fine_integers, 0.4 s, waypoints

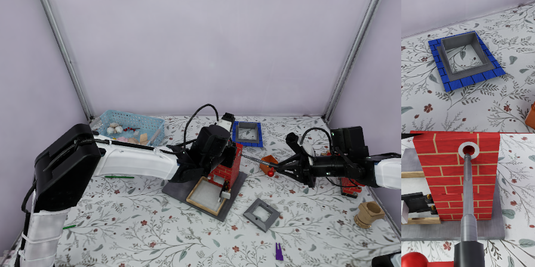R 291 -216 149, 38 79 -48, 89 -45 -4, 18. L 371 -59 173, 82 -44 -36, -47 -88 -1, 36. Camera -184 17 678, 77 1 -64, 1 -100 -1
29097,-21582,14858,-19786,-11827,-11441,1790,37148,-5912,17327,23113,-5877,15922,3561

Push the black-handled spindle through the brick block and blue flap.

29602,-20657,15032,-19902,-11615,-11713,471,37172,-5874,17338,23127,-5859,15946,2345
